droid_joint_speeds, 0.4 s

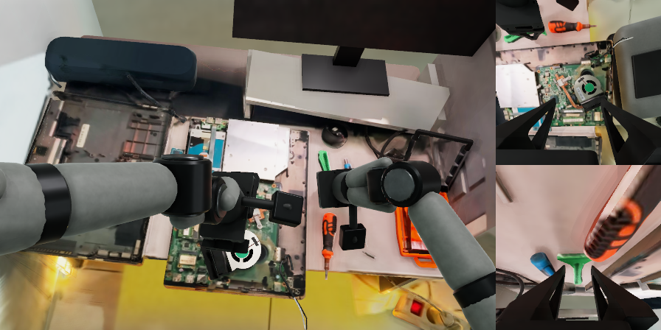R joints -12 38 -19 -99 -113 -60 -32, 486 -233 10, 38 2 -93, -4 100 0, 43. L joints -84 15 -105 -84 45 20 -30, 392 -39 113, -2 -30 -96, -97 24 -6, 76. Camera 171 19 783, 43 -10 -89, -8 -99 7

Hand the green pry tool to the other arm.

[-0.01, 0.00, 0.00, 0.00, 0.00, 0.00, -0.01, 0.99, 0.17, 0.12, 0.26, 0.87, -0.88, -1.62, -0.61, 0.39]
